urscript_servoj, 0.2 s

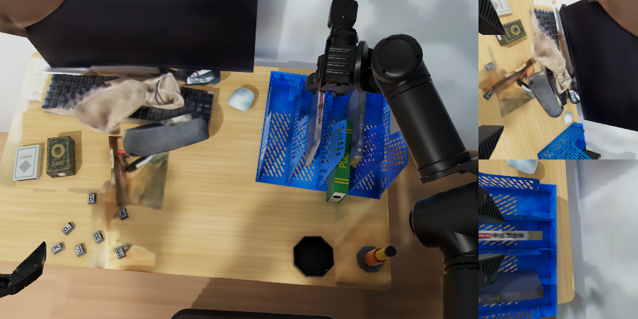R joints -81 -11 58 -39 -124 59 -71, 641 -108 206, 29 -3 -96, -9 -100 1, 41. L joints 37 25 81 -146 25 66 -72, 266 459 302, 76 -28 -59, -34 -94 0, 108. Camera 148 61 1071, 34 2 -94, 6 -100 0
servoj([-1.4168, -0.1919, 1.0084, -0.6774, -2.1651, 1.0375, -1.2375]) # right
rq_move(158) # right
servoj([0.6512, 0.4344, 1.4204, -2.5546, 0.4390, 1.1542, -1.2640]) # left
rq_move(0) # left

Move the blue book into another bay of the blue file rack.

servoj([-1.3811, -0.2764, 0.9813, -0.7708, -2.1857, 1.0547, -1.2569]) # right
rq_move(157) # right
